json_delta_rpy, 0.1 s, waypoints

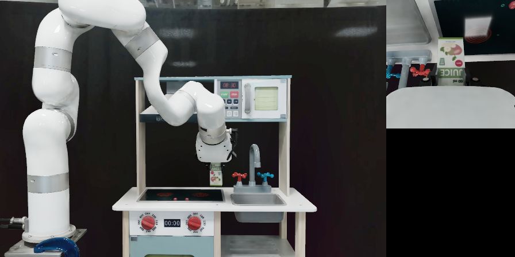R 429 248 98, 9 71 -70, -99 11 -1, 31. Camera 385 -857 269, -3 100 -4, 100 3 -1

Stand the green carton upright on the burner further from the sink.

{"arm": {"position": {"x": -108.9, "y": 30.1, "z": -3.5}, "rotation": {"roll": -0.1, "pitch": 0.0, "yaw": -0.1}, "grip": 0.31}}
